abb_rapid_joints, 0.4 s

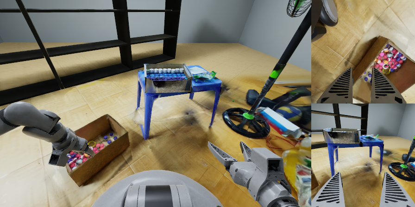R joints -128 4 9 -164 4 -18 5, 334 -275 535, 93 -4 -37, -2 -100 4, 118. L joints 43 75 18 -108 78 -66 -31, 424 374 327, 26 -4 -96, 18 98 0, 54. Base. Camera 42 22 970, 79 -3 -61, -2 -100 2
T_ROB_R: MoveAbsJ [-127.7,3.6,9.0,-163.7,4.0,-17.7,4.7], vmax, fine, tool0;
T_ROB_R: g_MoveTo 118.5;
T_ROB_L: MoveAbsJ [43.3,74.8,18.4,-108.4,77.9,-65.6,-31.4], vmax, fine, tool0;
T_ROB_L: g_MoveTo 54.2;
Set_base [0.0,0.0,0.0];

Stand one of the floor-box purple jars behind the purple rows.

T_ROB_L: g_MoveTo 55.0;
Set_base [20.2,-0.9,0.0];
